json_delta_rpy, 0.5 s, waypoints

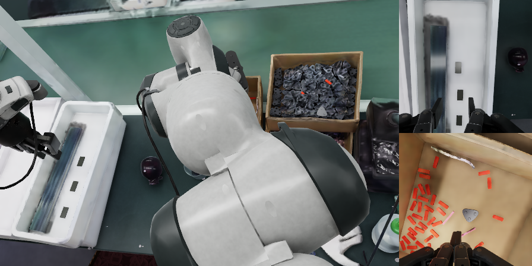R 644 29 37, 2 1 -100, -93 -36 -2, 2. L 436 376 219, 0 0 -100, -5 -100 0, 40. Camera 153 -195 866, 45 28 -85, 13 -96 -25

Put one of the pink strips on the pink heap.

{"right": {"position": {"x": -12.3, "y": 3.5, "z": 85.0}, "rotation": {"roll": -0.6, "pitch": 1.1, "yaw": -0.3}, "grip": 0.00}, "left": {"position": {"x": -0.2, "y": -0.1, "z": -0.1}}}
